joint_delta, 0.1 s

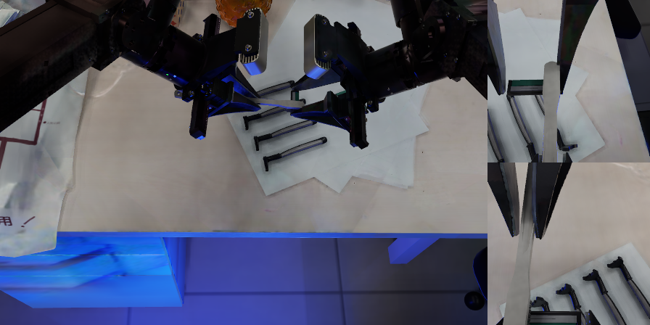R joints 10 103 82 -51 -47 -68, 361 -111 148, 6 76 -65, 100 -7 0, 37. L joints -29 114 98 -43 45 54, 355 -43 158, -6 -78 -62, -100 9 -2, 10. Camera -1 -1 697, 44 -5 -89, -1 -100 5

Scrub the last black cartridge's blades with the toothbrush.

R500500500501499501463 L504520528485492504490
